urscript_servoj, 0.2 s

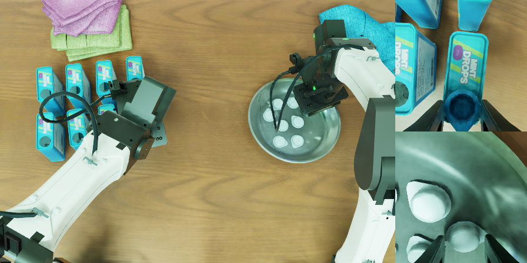R joints 2 125 87 -53 0 -22, 399 -243 22, -1 0 -100, 38 -92 0, 32. L joints -28 87 55 -38 -16 -37, 313 139 112, 42 9 -90, 21 -98 1, 30. Camera 28 38 915, 33 -2 -94, 0 -100 2
servoj([0.0277, 2.1830, 1.5257, -0.9260, -0.0078, -0.3771]) # right
rq_move(166) # right
servoj([-0.4957, 1.5234, 0.9668, -0.6605, -0.2743, -0.6534]) # left
rq_move(172) # left

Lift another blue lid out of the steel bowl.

servoj([0.0278, 2.1907, 1.5278, -0.9294, -0.0079, -0.3856]) # right
rq_move(184) # right
servoj([-0.4991, 1.5331, 0.9645, -0.6589, -0.2798, -0.6550]) # left
rq_move(203) # left
